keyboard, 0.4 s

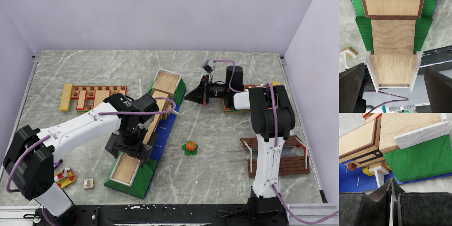R 97 903 634, -95 19 24, 30 47 83, 0. L -102 850 350, 3 100 1, 94 -3 -33, 86. Camera 974, 3 85 52, 100 -3 0

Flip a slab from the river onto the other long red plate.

L> r1 x14
